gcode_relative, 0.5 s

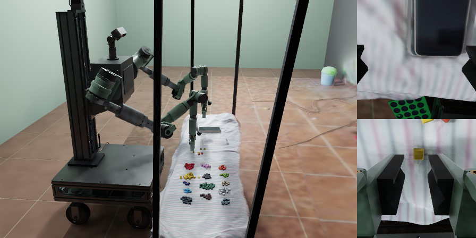R 414 -7 29, 0 0 -100, -5 -100 0, 20. L 467 378 98, 1 0 -100, 9 -100 0, 75. Camera 515 -1774 859, -10 93 -34, 99 11 0

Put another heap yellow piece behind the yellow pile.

T1 G91 G1 X4.0 Y1.0 Z-17.7 A0.0 B-0.3 C0.5 S22.3
T2 G91 G1 X0.0 Y0.0 Z0.0 A0.0 B0.0 C0.0 S75.4
